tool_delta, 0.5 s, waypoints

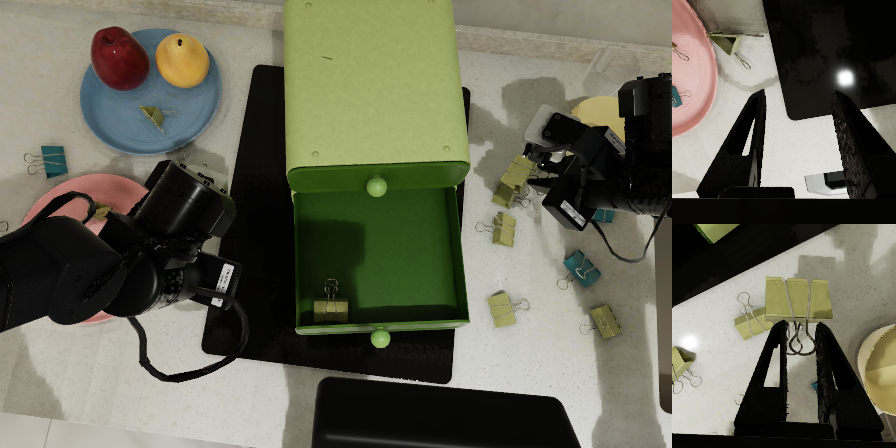R 243 623 239, -32 87 38, 58 -14 81, 16. L -147 616 130, 7 97 25, 95 2 -32, 38. Camera 760, 0 96 28, 100 0 0

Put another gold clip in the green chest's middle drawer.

R581383436484522511484 L458358553489513526501
